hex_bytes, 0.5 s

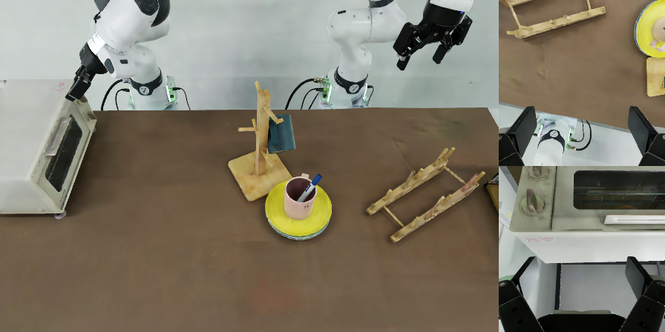R -457 619 709, -71 71 0, 0 1 -100, 87. L 379 490 639, 0 100 0, -96 0 -27, 87. Camera 892, 1 81 59, 100 -1 0

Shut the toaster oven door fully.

done
